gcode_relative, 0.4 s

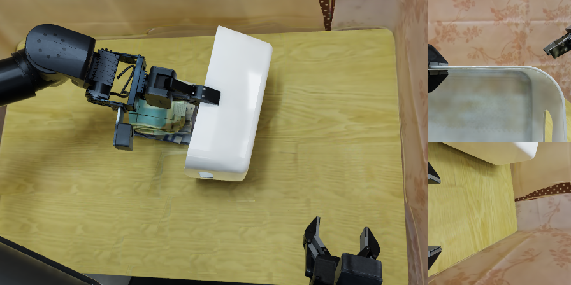R 249 -229 198, 81 13 -58, 15 -99 -1, 72. L 394 62 205, 21 -95 -22, -3 22 -97, 3. Camera 202 -126 871, 16 22 -96, 37 -92 -15

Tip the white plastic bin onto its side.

T1 G91 G1 X0.0 Y0.0 Z0.0 A0.0 B0.0 C0.0 S71.9
T2 G91 G1 X-0.9 Y0.5 Z-2.6 A0.0 B0.0 C0.0 S0.0
